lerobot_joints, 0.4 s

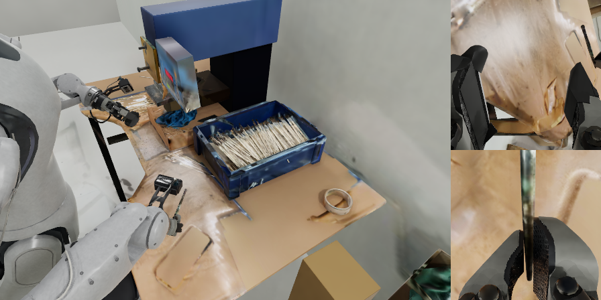R joints -113 -33 97 -129 -37 -19 54, 296 -224 67, 35 48 -81, 75 -66 -7, 5. L joints 119 -75 -110 -131 9 -11 -56, 311 192 170, 64 -69 -33, -22 -58 78, 43. Camera 212 -709 751, 35 67 -66, 88 -47 0
{"right_j1.pos": -113.1, "right_j2.pos": -33.1, "right_j3.pos": 96.7, "right_j4.pos": -129.4, "right_j5.pos": -37.3, "right_j6.pos": -18.6, "right_j7.pos": 53.7, "right_grip.pos": 4, "left_j1.pos": 118.7, "left_j2.pos": -75.1, "left_j3.pos": -110.1, "left_j4.pos": -130.6, "left_j5.pos": 9.3, "left_j6.pos": -11.3, "left_j7.pos": -56.3, "left_grip.pos": 36}

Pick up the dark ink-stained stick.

{"right_j1.pos": -106.7, "right_j2.pos": -32.5, "right_j3.pos": 90.9, "right_j4.pos": -128.4, "right_j5.pos": -37.2, "right_j6.pos": -21.8, "right_j7.pos": 53.0, "right_grip.pos": 0, "left_j1.pos": 116.8, "left_j2.pos": -75.4, "left_j3.pos": -106.9, "left_j4.pos": -130.4, "left_j5.pos": 10.0, "left_j6.pos": -8.8, "left_j7.pos": -56.4, "left_grip.pos": 35}
